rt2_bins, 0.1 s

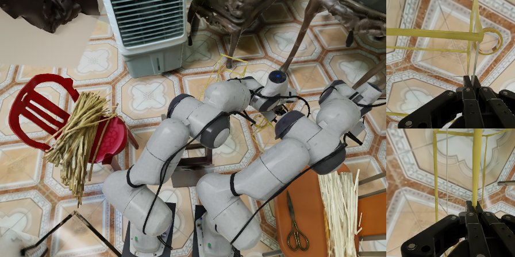R 439 -637 259, -22 26 -94, -61 71 34, 4. L 566 -426 281, 15 -28 -95, 78 62 -6, 5. Camera -155 -40 1311, 49 3 -87, 8 -100 1

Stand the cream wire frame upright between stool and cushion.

0 130 131 131 130 126 132 255 127 132 135 127 129 131 255
